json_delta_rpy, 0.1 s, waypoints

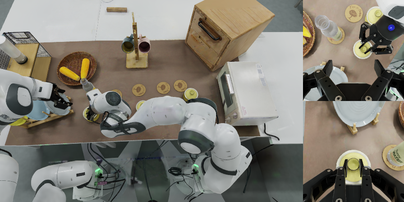R 348 339 90, 12 61 -78, 98 -19 1, 28. L 367 393 251, 18 -29 -94, -84 -55 0, 87. Camera 12 -26 1025, 38 -2 -92, -4 -100 0

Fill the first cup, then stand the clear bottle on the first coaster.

{"right": {"position": {"x": -1.0, "y": -2.4, "z": 0.4}, "rotation": {"roll": -0.5, "pitch": 0.4, "yaw": -0.1}, "grip": 0.90}, "left": {"position": {"x": 0.4, "y": -0.4, "z": -0.1}, "rotation": {"roll": -0.2, "pitch": -0.2, "yaw": -0.1}}}
